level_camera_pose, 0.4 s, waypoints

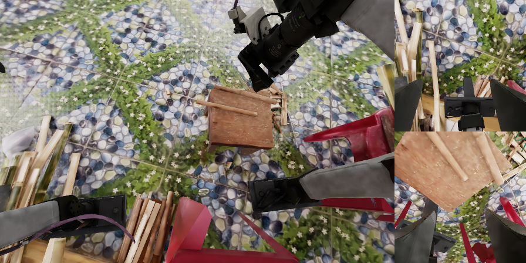R 197 362 267, -11 97 20, 70 -7 71, 63. L -374 240 188, -6 88 47, 99 1 10, 87. Camera 811, 5 95 31, 100 -5 0
R549591317489597520570493571063 L406560297494588547599501510087

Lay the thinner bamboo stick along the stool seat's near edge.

R533620320500600501522499597048
